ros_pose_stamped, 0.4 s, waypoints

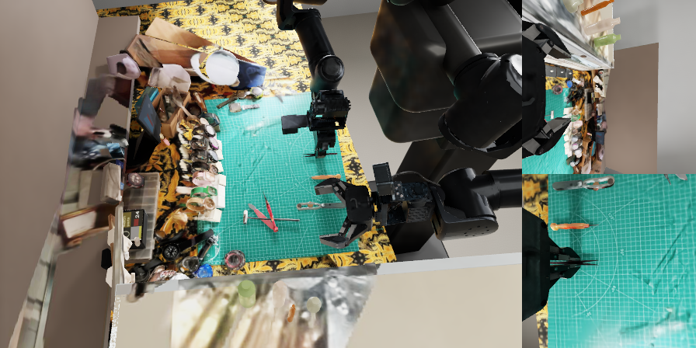R 122 -103 23, 0 -1 -100, -12 -99 1, 8. L 261 228 290, 96 -15 -24, -16 -99 -1, 107. Camera 430 585 1040, -9 -53 -84, -98 18 0
right_pose: {position: {x: 0.1221, y: -0.1028, z: 0.0233}, orientation: {x: 0.998, y: -0.059, z: -0.001, w: 0.003}}
right_gripper: {position: 0.0078}
left_pose: {position: {x: 0.2613, y: 0.2284, z: 0.2897}, orientation: {x: 0.783, y: -0.067, z: 0.616, w: 0.045}}
left_gripper: {position: 0.1066}

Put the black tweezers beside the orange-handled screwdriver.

right_pose: {position: {x: 0.1219, y: -0.1035, z: 0.0187}, orientation: {x: 0.998, y: -0.059, z: -0.001, w: 0.003}}
right_gripper: {position: 0.0000}
left_pose: {position: {x: 0.2514, y: 0.2377, z: 0.3021}, orientation: {x: 0.796, y: -0.092, z: 0.590, w: 0.093}}
left_gripper: {position: 0.0747}
